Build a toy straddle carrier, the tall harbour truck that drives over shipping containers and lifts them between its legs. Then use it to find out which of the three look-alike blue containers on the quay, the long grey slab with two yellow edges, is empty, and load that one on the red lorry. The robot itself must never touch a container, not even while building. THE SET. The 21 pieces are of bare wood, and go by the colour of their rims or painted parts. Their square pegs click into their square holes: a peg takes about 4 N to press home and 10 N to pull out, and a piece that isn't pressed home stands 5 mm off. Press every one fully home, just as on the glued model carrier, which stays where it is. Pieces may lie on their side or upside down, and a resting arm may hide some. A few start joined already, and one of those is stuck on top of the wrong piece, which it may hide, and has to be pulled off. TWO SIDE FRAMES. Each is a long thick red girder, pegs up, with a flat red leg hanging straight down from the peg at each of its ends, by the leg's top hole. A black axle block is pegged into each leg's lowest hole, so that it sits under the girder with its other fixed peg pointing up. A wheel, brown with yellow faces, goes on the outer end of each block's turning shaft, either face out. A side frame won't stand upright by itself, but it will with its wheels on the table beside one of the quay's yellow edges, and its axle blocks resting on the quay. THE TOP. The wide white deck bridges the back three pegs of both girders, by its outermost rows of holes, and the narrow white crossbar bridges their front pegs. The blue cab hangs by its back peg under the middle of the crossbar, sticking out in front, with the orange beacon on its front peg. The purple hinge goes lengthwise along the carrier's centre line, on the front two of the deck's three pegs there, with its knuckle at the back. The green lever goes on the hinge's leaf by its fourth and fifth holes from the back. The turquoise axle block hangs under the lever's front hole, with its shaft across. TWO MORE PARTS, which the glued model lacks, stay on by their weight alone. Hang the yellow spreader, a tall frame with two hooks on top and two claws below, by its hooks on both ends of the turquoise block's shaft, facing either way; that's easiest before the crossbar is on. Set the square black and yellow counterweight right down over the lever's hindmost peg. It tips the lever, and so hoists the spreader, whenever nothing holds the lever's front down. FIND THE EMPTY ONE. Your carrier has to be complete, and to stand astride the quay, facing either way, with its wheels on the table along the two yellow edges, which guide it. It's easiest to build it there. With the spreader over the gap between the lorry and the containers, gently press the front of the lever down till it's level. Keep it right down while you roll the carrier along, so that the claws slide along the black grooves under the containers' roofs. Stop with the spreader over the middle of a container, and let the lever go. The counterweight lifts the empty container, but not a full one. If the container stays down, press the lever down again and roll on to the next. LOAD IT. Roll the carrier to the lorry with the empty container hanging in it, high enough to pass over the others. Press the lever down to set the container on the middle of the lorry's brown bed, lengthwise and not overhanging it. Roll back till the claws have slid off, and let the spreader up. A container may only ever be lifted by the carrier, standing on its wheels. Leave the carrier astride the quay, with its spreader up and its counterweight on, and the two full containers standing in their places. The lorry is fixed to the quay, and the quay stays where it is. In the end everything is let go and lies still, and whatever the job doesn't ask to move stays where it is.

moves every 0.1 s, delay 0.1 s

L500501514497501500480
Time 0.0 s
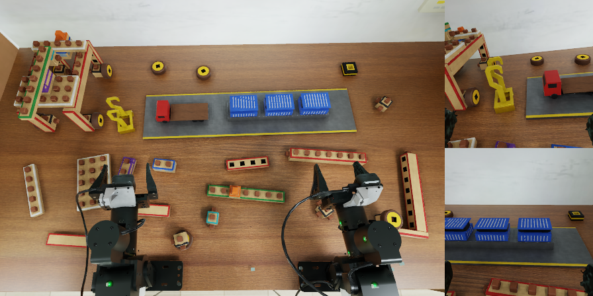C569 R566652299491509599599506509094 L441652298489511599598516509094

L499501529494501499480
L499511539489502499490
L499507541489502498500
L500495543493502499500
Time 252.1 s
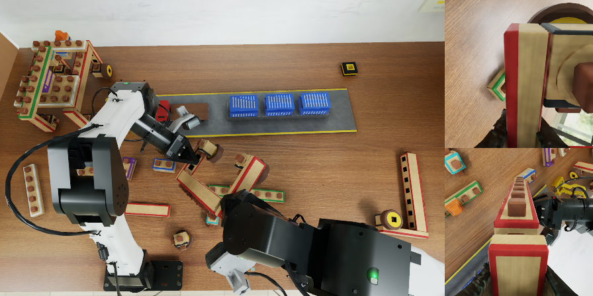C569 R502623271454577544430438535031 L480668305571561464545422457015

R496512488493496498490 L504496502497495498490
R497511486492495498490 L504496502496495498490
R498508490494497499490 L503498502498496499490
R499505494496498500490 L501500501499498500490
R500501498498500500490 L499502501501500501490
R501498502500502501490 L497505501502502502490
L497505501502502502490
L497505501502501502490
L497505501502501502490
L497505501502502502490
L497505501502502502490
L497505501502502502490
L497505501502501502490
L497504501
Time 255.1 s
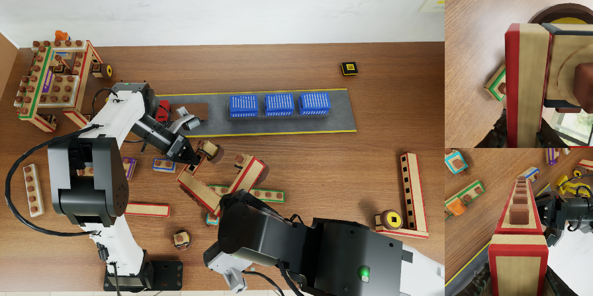C569 R502625271455578544430439537031 L481669305571561465545422457015

hold
hold
R500504502502500498490 L504494497497499498490
R499511504503500497490 L508489496495497495490
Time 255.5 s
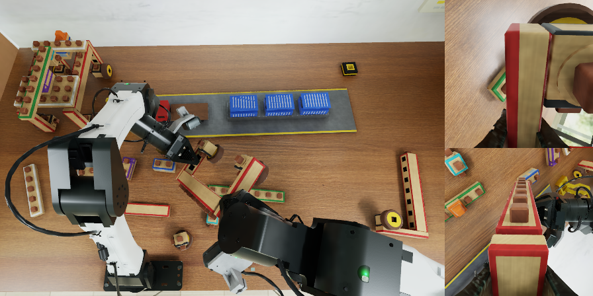C569 R502625271455578544430439538031 L480669305571561465546423456015

R500515506503501495490 L512485495493495493490
R501521507502502493490 L517480495492493491490
R501525507501502491490 L519478495491492490490
R501527507501501490490 L520475496490491489490
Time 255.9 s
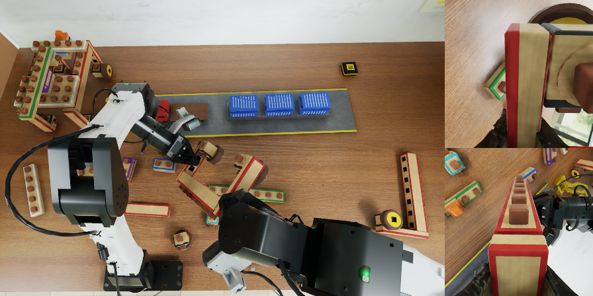C569 R501624271455577545431438537031 L481669304571561464545422458015

R501526506500501491490 L519476497491491490490
R500525504500501491490 L519476498491491490490
R500525504500500492490 L518476498491491490490
R501524504500500492490 L519476498491491490490
R501517502500500494490 L513484500494494493490
R500510501501499497490 L506492502498496496490
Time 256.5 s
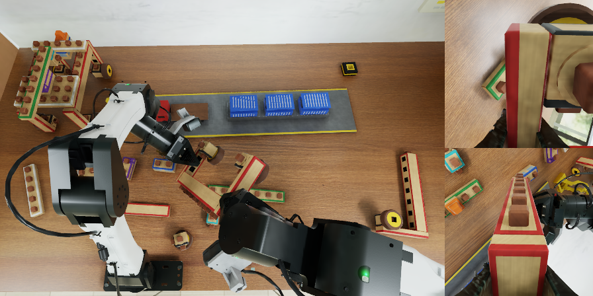C569 R502624272455577545431438537031 L481668304571560464545421458015

R499507500501499498490 L502497504500498498490
R499504500501499499490 L499501504502499500490
R499504501 L499501504
R500504502 L499501504
R500504502 L500501504
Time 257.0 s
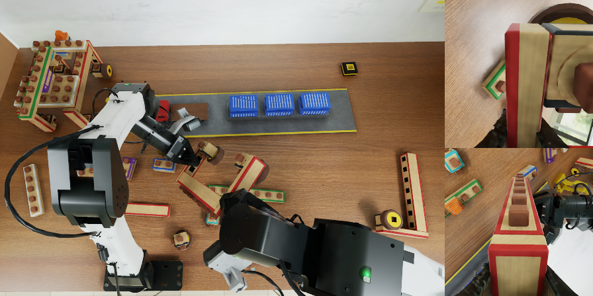C569 R502624272455577545431438537031 L481668304571561464545422458015

R500504502 L500501504
R500504502 L500501504
R499505501 L500501504
R499504501 L500501504
R500504502 L500501503
R500504501 L500501502
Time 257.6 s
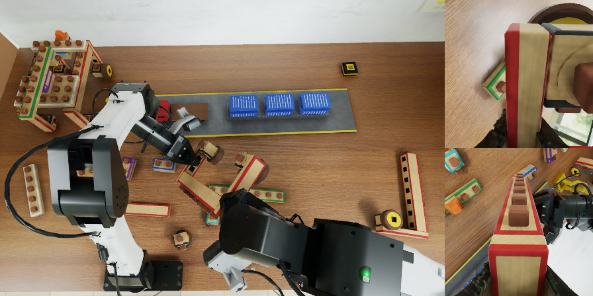C569 R502624272455577546431438537031 L481668304571561464546422458015

R500504501 L500501502
R500503501
R500502500
R500502500
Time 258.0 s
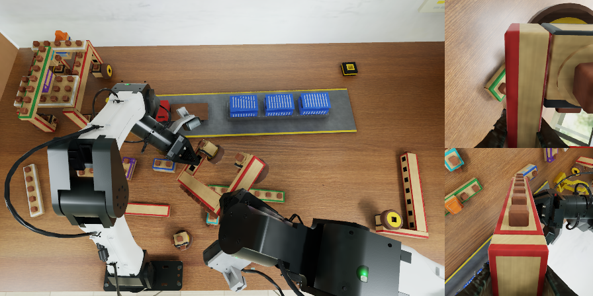C569 R502625272455577546431438536031 L481669304571561465546422457015

R500502500
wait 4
R500501500500500500508
R500500500
R500500500500500500523
R500500500500500500523
R500499500500500500512
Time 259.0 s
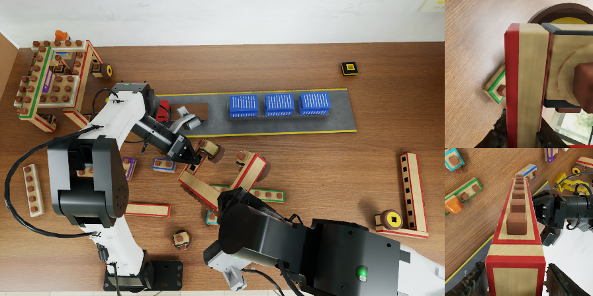C569 R502625272455577546431438536047 L481668305572560466545421457015

L497503499
L497503499
L497503499
R504485494500500502500 L497503499
R509472487 L497503499
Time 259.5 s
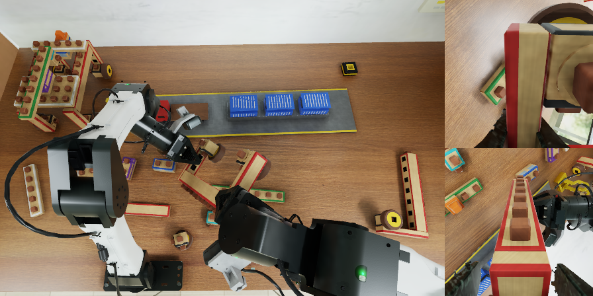C569 R502625272456577546430438536053 L482668305573559465545421458015

R512463484501501504500 L498502499
R513460487502502506500 L499502500
R514467491501503505500
R514470492501503505500
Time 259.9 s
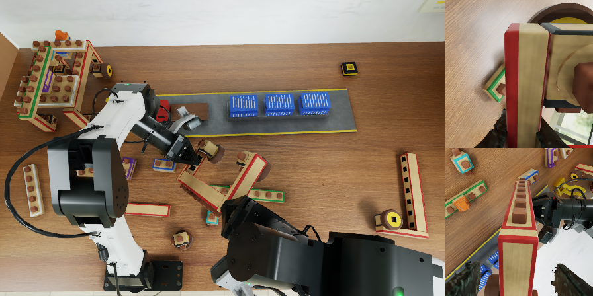C569 R505618266455578544428439534053 L481668304571561465545422457015

R510481496501503504500
R508491499501504502500
R506494501501504501500
R505494501501503502500
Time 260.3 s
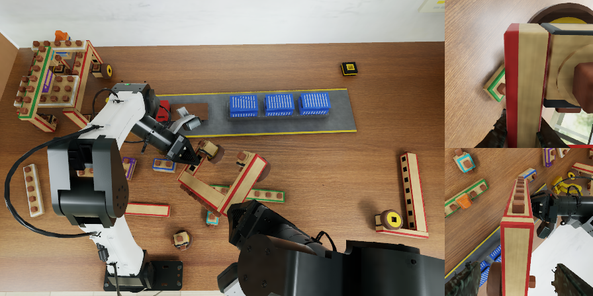C569 R507615264455577544429439535053 L481668304571561465546422457015

R504494502501502502500
R504494502501502502500
R504494502501502502500
R504494502501502502500
R503494501
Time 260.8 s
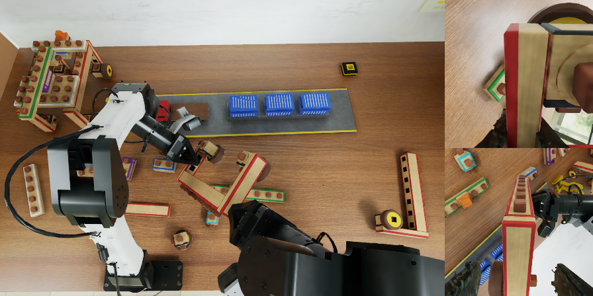C569 R508615264455577545429439535053 L481668304571561465546422457015

R503495501
R502496501
R501497500
R500498500
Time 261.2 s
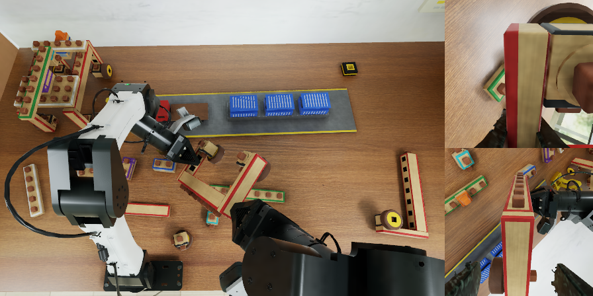C569 R508614265455576546430438535053 L481668304571561465546422457015

hold
hold
hold
R503505503499506503512 L501495502504501506490
R505509506497511506512 L502489503508502512490
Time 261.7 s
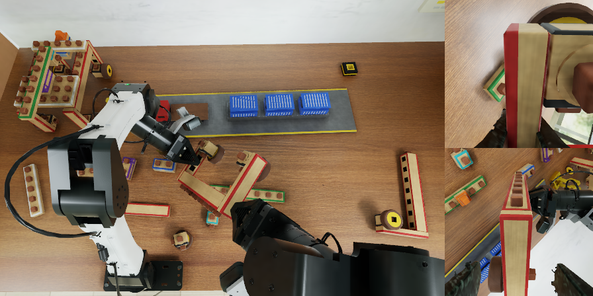C569 R508613265455576546431437536056 L481669304571561465546422457015

R507512509496518511506 L502486507513502518490
R507513510495521514500 L503480510517502523490
R509514512494525518500 L501479510519499525490
R510513514493528521500 L499483506518496525490
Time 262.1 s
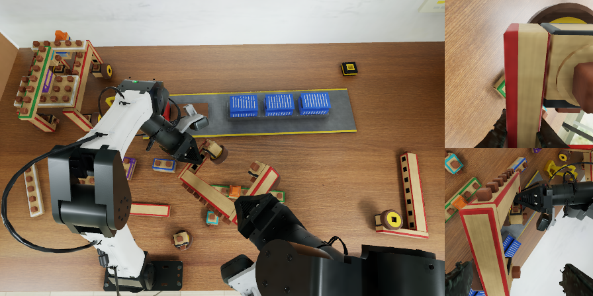C569 R510614266452571551447430547065 L483668305559575469555435448015

R512514516491531523500 L497484506520491525490
R512514517491532525500 L496484506521488525490
R512515518490532526500 L496483506524483523490
R513514518490532527500 L495483509528480520490
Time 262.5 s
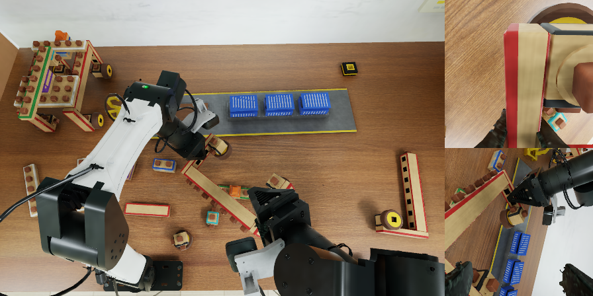C569 R513616270449562560482424563065 L485664308540591489569462438015

R513514518490531528500 L493482509530475515490
R513514518490531528500 L493480510531473511490
R513514518490530529500 L492480511530471505490
R513514518491530530500 L492479512530470501490
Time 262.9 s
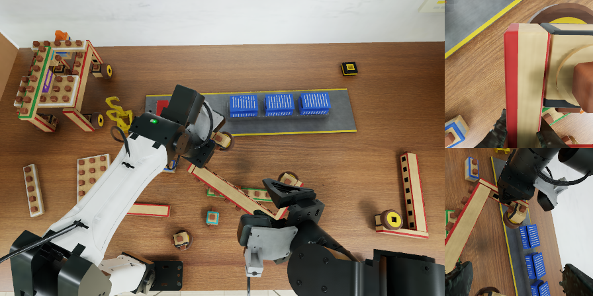C569 R517618274451551570529433569065 L488660311526592530583494444015

R513514517491528530500 L491479512529469496490
R514514517491527530500 L491478512529469492490
R514514517492526529500 L490477512529469487490
R513514516492524528500 L490475512528469484490
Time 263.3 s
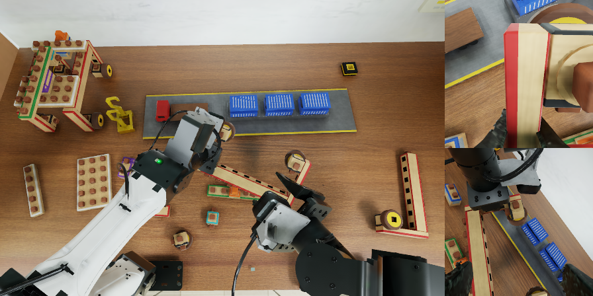C569 R520619278454541579565455561065 L490658314523577560593501464015

R513513515493522527500 L489474511527469480490
R512515514493521525500 L490473511527469477490
R512514513494520525500 L488476511524469476490
R511514513494520525500 L487479510522470475490
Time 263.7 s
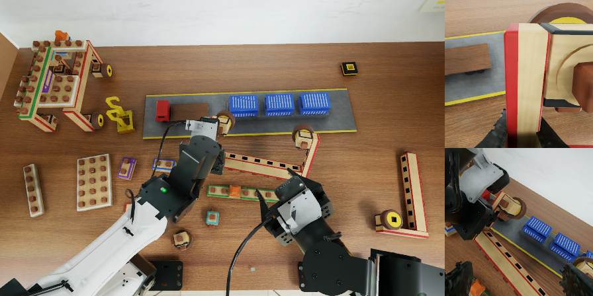C569 R523620282459533585586482548065 L493655317521554581598488482015

R512514514495520526500 L486479509520472474490
R513514514495520528500 L486480508518474474490
R514515514495520529500 L486484506515476476490
R514515514495520530500 L486485505514478477490
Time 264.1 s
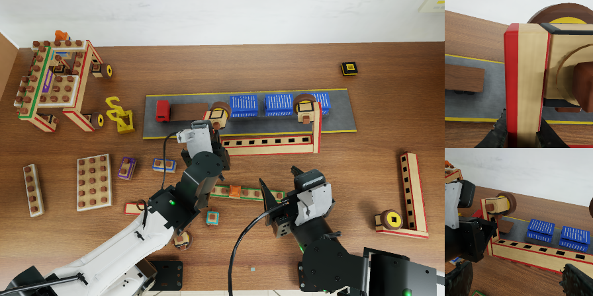C569 R525621285465527590594508534065 L493651319517536592595469494015

R515515514495520531500 L486485504512479479490
R515515514496520532500 L486484504511481480490
R514518515497520532500 L486485503510483481490
R512521516497520531500 L486485502510484483490
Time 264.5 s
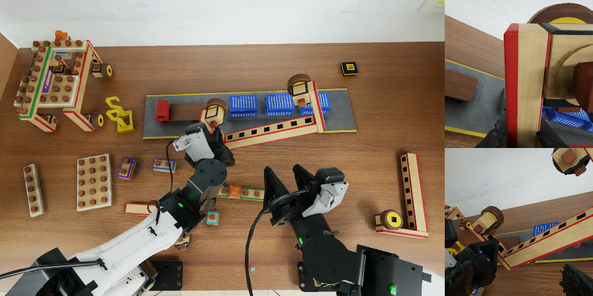C569 R528622289475518595587547515065 L494649321510523597588452502015

R512523517497520530500 L488484502508487486490
R510524518497519529500 L489481502507489489490
R506527521498519526500 L490481501506491491490
R502530525499519523500 L490481501506491491490
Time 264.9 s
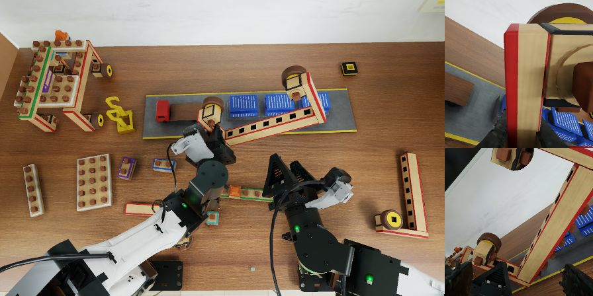C569 R529624294487512598566575499065 L493648322507520598585447504015

R492531529498515511500 L491481501506492492490
R486529531497510500500 L491481501506492492490
R486525531497506494500 L491481501506492492490
R486518532497503493500 L491481501506492492490
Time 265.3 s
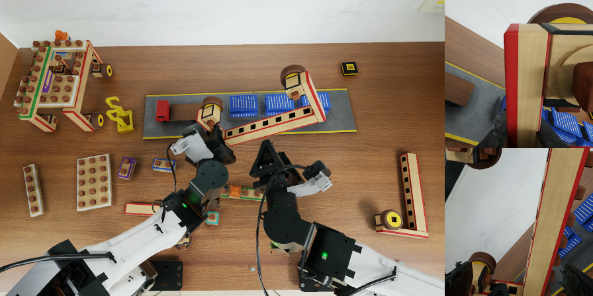C569 R525632303499513599559580490065 L493648322507519598584446505015

R491510531498501495500 L492484501505493493490
R494508529499499495500 L493486501504494495490
R498502518500498497500 L496489501503496497490
R499498509500497497500 L498490501503498498490
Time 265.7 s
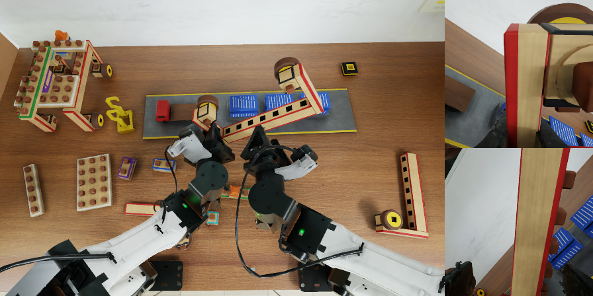C569 R523635312503515599560579486065 L491646322502516599582443508015

R498497504500497498500 L500490501
R499497503 L501493501
R500497503 L502496500
R501497503 L501498500
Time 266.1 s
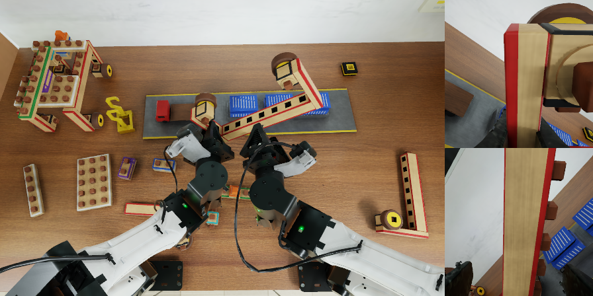C569 R522636313501515599560579487065 L491644322500514599580441508015

R501497503
R501497503
R501498502
hold
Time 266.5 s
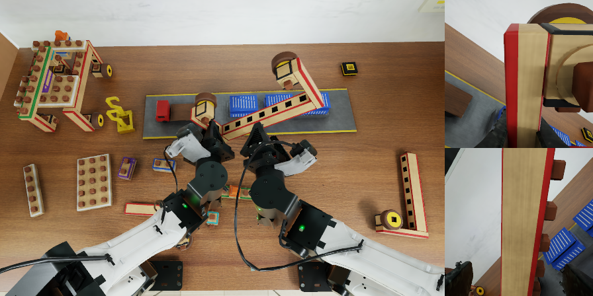C569 R523635314501515599561578487065 L491644322501514599580441508015

hold
hold
hold
hold
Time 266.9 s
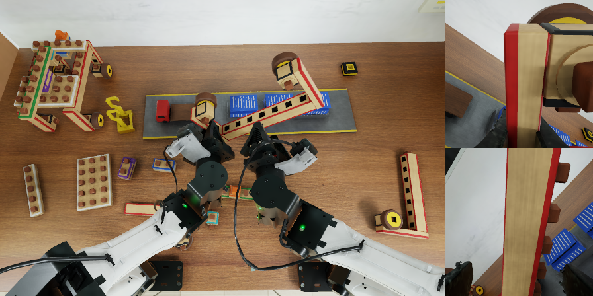C569 R523635314501515599562578488065 L491644322501514599580441508015

hold
R501504501500500502500
R503508503
R503512504500499504500
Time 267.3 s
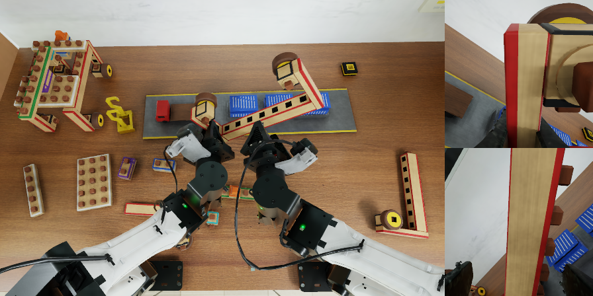C569 R523634314500513599560579489065 L491644322501514599581441508015

R504518503499499503500
R502522504497498500500
R501522506496498498500
R499521510496499498500
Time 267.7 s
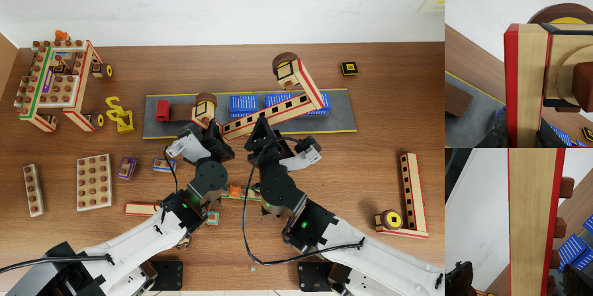C569 R524633316500510599556583491065 L491644322501514599581441508015

R498521512496499498500
R498519514497499498500
R498513515
R497510514
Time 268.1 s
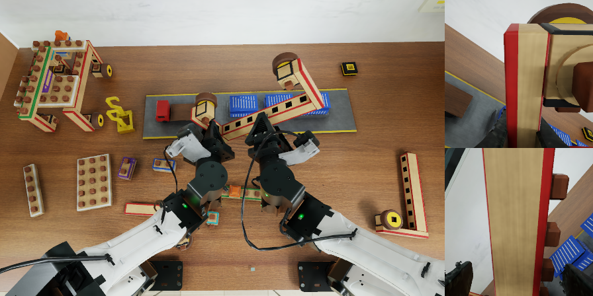C569 R525636320501512599556582490065 L491644322501514599581441508015

R496507513
R495505509
R495505505
R496506503
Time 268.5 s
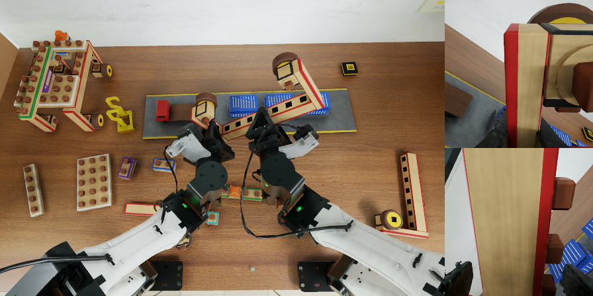C569 R525637324500512599556582490065 L491644322501514599581441508015

R497506502
R497506502
R497506502
R498505501
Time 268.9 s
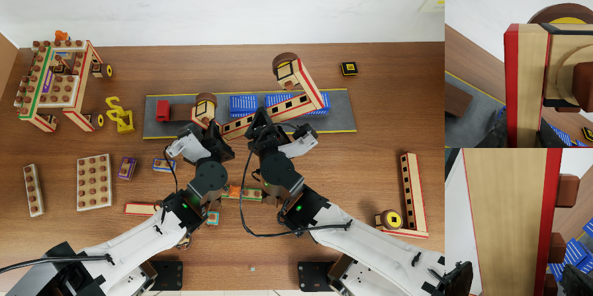C569 R525637324500513599556582490065 L491644322501514599581441508015

R499503500
hold
hold
R499501500500500500460
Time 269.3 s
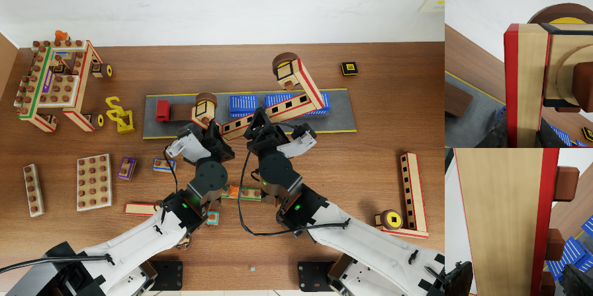C569 R524638324500513599557582489065 L491644322501514599581441508015

R499501500500500500460
R500500500500500501460
R499500500500500501460
R499500500500500501460
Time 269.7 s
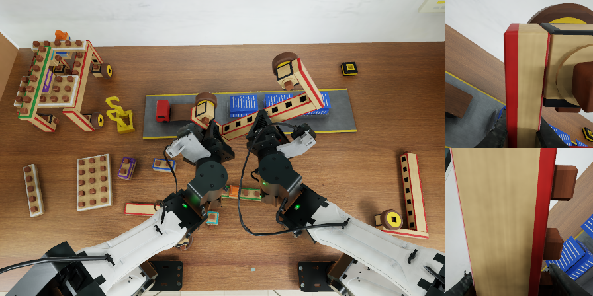C569 R524638324500513599557581489043 L491644322501514599581441508015

R500500500500500501460
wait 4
L500500500500500500508
R501500500500501500490
L500500500500500500523
L500500500500500500523
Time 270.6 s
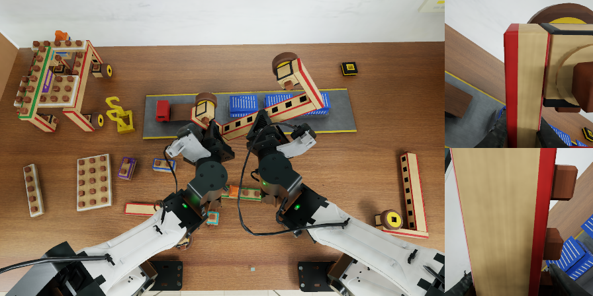C569 R524639325499514599557581489043 L491643322501513599580440507025

R501498500 L500504500499500502512
R501498499 L499506500
R501498499 L499506500
R501498499 L499506500
R502498500 L498501486499499501500
R502498500 L498496473500499500500
